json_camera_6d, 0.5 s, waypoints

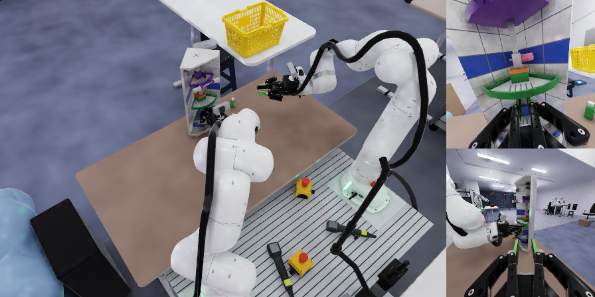R 171 -269 1466, -99 10 -11, -15 -82 55, 35. L -94 -192 1491, -59 -64 50, 81 -46 37, 18. Camera 1171, 0 -63 -78
{"right": {"position": [0.171, -0.269, 1.466], "rotation": [0.029, -0.563, -0.826, -0.147, -0.820, 0.553], "gripper": 0.035}, "left": {"position": [-0.094, -0.192, 1.491], "rotation": [0.003, -0.620, -0.785, 0.809, -0.460, 0.366], "gripper": 0.018}}

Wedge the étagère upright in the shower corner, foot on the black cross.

{"right": {"position": [0.171, -0.269, 1.466], "rotation": [0.032, -0.560, -0.828, -0.144, -0.823, 0.550], "gripper": 0.036}, "left": {"position": [-0.096, -0.187, 1.498], "rotation": [0.001, -0.622, -0.783, 0.808, -0.461, 0.368], "gripper": 0.000}}
